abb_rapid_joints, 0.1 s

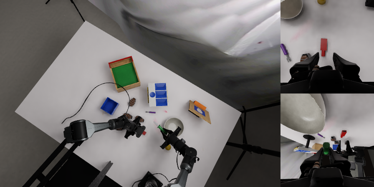R joints -10 100 -54 58 61 54, 327 -178 132, 18 71 -68, -98 20 -6, 17. L joints -39 115 -64 -34 34 73, 240 -32 49, -2 -42 -91, -100 4 0, 42. Camera 276 -30 1187, 16 10 -98, 54 -84 0
T_ROB_R: MoveAbsJ [-10.1,99.6,-53.8,57.8,60.8,53.9], vmax, fine, tool0;
T_ROB_R: g_MoveTo 16.6;
T_ROB_L: MoveAbsJ [-38.7,114.7,-64.4,-34.1,34.3,73.2], vmax, fine, tool0;
T_ROB_L: g_MoveTo 42.4;

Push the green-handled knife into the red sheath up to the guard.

T_ROB_R: MoveAbsJ [-10.6,99.8,-53.4,57.7,62.0,54.2], vmax, fine, tool0;
T_ROB_R: g_MoveTo 0.0;
T_ROB_L: MoveAbsJ [-40.2,118.9,-71.9,-30.8,37.1,70.5], vmax, fine, tool0;
T_ROB_L: g_MoveTo 42.5;
